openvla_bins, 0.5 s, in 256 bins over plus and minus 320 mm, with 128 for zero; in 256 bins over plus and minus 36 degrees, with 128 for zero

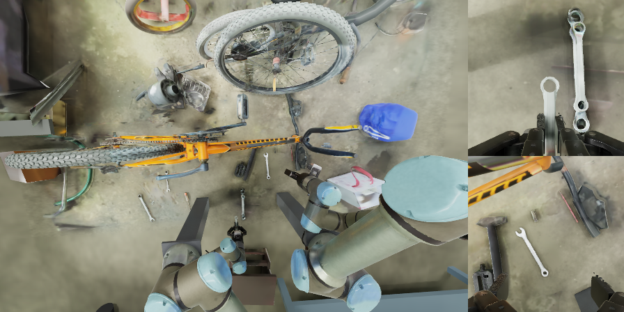R 323 99 901, -4 -13 99, 91 40 9, 88. L 17 486 1193, -4 -37 93, 100 -3 3, 13. Camera 1243, 3 13 -99

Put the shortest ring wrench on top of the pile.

128 128 128 128 128 128 255 148 88 151 128 128 128 1
